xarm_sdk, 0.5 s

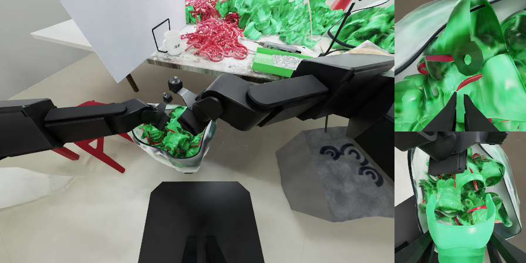R 434 46 -5, 27 41 -87, 83 -55 0, 60. L 518 158 -134, 36 -28 -89, -60 -80 1, 8. Base. Camera 222 24 290, 51 -1 -86, 0 -100 1
right.set_servo_cartesian([433.6, 45.6, -5.0, 179.9, -29.5, 56.6])
right.set_gripper_position(512)
left.set_servo_cartesian([518.0, 158.4, -134.0, 179.5, -26.8, -36.9])
left.set_gripper_position(65)
base.move(0.0, 0.0, 0.0)

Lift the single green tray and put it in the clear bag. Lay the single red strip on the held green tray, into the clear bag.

right.set_servo_cartesian([436.3, 42.5, -11.8, 179.6, -28.3, 55.8])
right.set_gripper_position(164)
left.set_servo_cartesian([524.4, 162.5, -134.2, 180.2, -26.9, -36.4])
left.set_gripper_position(0)
